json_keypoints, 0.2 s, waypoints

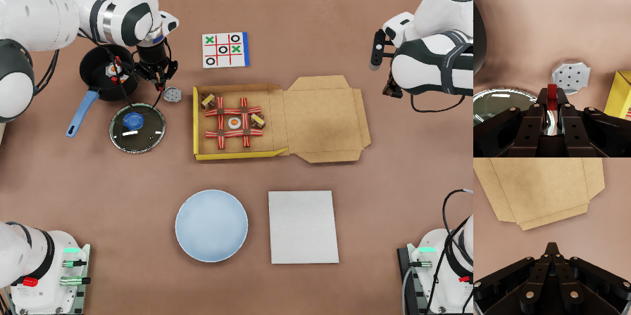R 412 -377 176, 2 -1 -100, 97 -24 2, 0. L 506 260 66, -23 -1 -97, 5 -100 -1, 12. Camera -108 16 1032, 36 1 -93, 0 -100 -1
{"right": {"points": [409.7, -375.1, 296.2, 402.0, -374.3, 176.1, 421.5, -379.1, 176.4]}, "left": {"points": [534.3, 260.8, 182.6, 507.0, 244.0, 65.8, 505.4, 276.4, 66.0]}}

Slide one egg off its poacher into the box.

{"right": {"points": [409.8, -375.0, 296.3, 402.0, -374.2, 176.2, 421.4, -378.9, 176.6]}, "left": {"points": [535.1, 259.6, 180.0, 508.5, 248.2, 63.1, 507.6, 268.2, 63.1]}}
